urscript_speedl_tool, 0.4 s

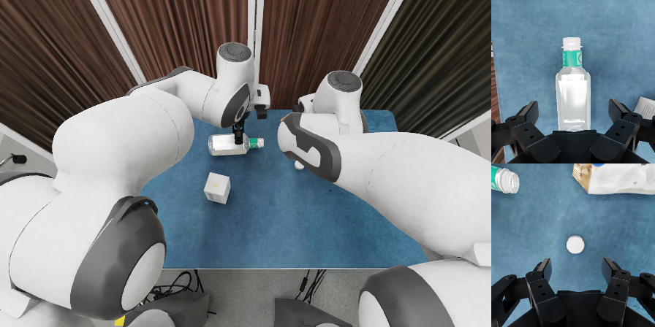R 202 751 357, -1 100 0, 95 1 32, 62. L -18 743 426, 0 100 0, 6 0 -100, 85. Camera 873, 1 92 38, 100 -1 0

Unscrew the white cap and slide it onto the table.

halt
